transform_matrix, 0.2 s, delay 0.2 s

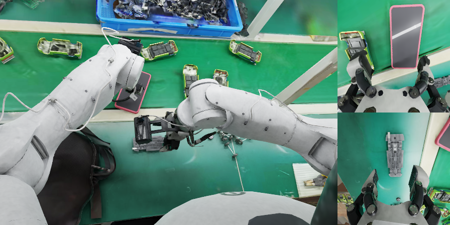R 353 -10 67, 0 26 -97, 100 0 0, 75. L 538 87 55, 31 -15 -94, -40 -92 1, 105. Camera 96 186 851, 38 -26 -89, -13 -96 23
right matrix: 0.003 1.000 0.003 0.353 0.966 -0.004 0.258 -0.010 0.258 0.003 -0.966 0.067; gripper: 0.075
left matrix: 0.860 -0.402 0.314 0.538 -0.375 -0.915 -0.146 0.087 0.346 0.007 -0.938 0.055; gripper: 0.105

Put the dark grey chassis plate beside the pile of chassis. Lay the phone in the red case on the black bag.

right matrix: 0.003 1.000 0.004 0.353 0.966 -0.004 0.259 -0.010 0.259 0.003 -0.966 0.067
left matrix: 0.880 -0.410 0.238 0.541 -0.396 -0.912 -0.106 0.052 0.261 -0.001 -0.965 0.058; gripper: 0.112
